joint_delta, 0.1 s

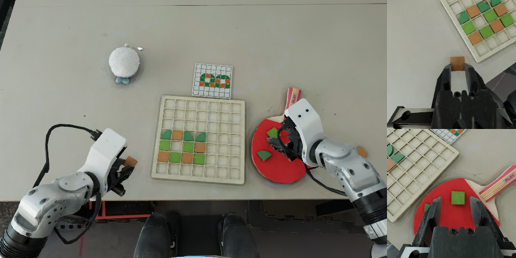R joints -24 -68 26 -2 56 36 21, 325 -203 50, 58 41 -70, 57 -82 -1, 47. L joints -12 60 -1 -32 -71 72 3, 258 151 53, 50 -38 -78, -55 -84 5, 24. Camera 89 3 678, 38 -1 -93, -2 -100 0

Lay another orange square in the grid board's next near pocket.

R500492494501502500500501 L286476250566636481314488
